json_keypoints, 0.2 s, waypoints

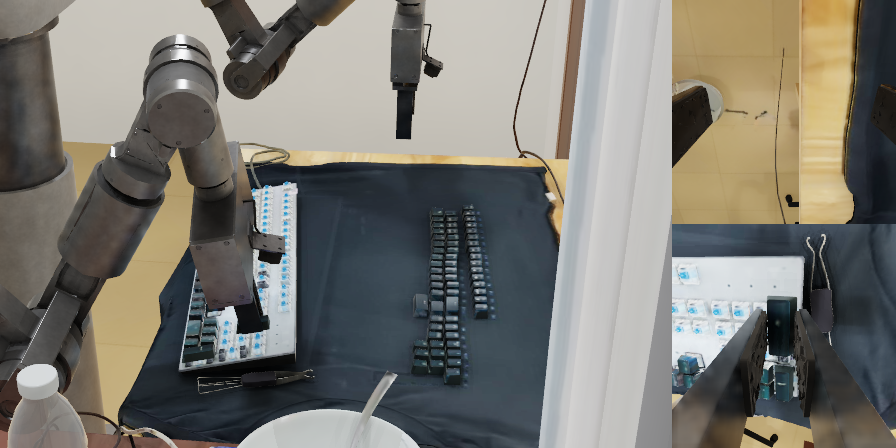R 352 -215 73, 13 21 -97, 17 -97 -19, 14. L 476 423 53, -1 0 -100, 2 -100 0, 94. Camera 573 -1208 713, -11 88 -46, 99 13 0
{"right": {"points": [336.8, -240.2, 189.3, 349.4, -198.5, 76.2, 355.3, -231.7, 69.8]}, "left": {"points": [476.9, 422.9, 173.2, 477.3, 365.9, 53.2, 475.4, 479.8, 53.2]}}

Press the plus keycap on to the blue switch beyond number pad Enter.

{"right": {"points": [308.5, -240.1, 174.1, 321.8, -200.3, 60.7, 327.0, -229.2, 55.1]}, "left": {"points": [475.8, 422.9, 171.2, 476.3, 366.0, 51.2, 474.4, 479.8, 51.2]}}
